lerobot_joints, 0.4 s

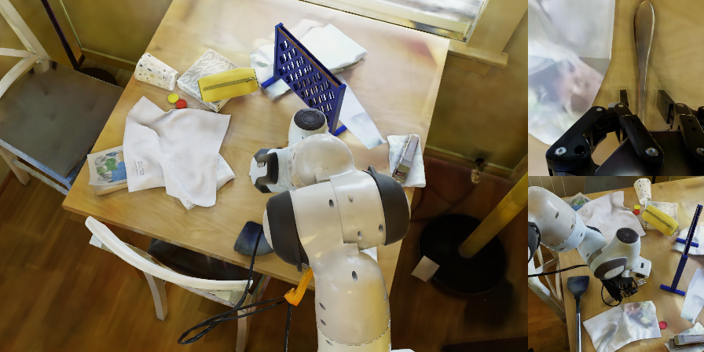R joints 16 32 -10 -123 9 153 -1, 554 56 22, -2 -1 -100, -2 100 -1, 36. Camera -84 164 1367, 45 0 -89, 0 -100 0
{"j1.pos": 16.3, "j2.pos": 31.5, "j3.pos": -9.7, "j4.pos": -123.3, "j5.pos": 9.3, "j6.pos": 153.1, "j7.pos": -0.7, "grip.pos": 43}

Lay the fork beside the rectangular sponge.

{"j1.pos": 15.2, "j2.pos": 33.0, "j3.pos": -8.7, "j4.pos": -122.4, "j5.pos": 9.5, "j6.pos": 154.9, "j7.pos": -1.8, "grip.pos": 43}
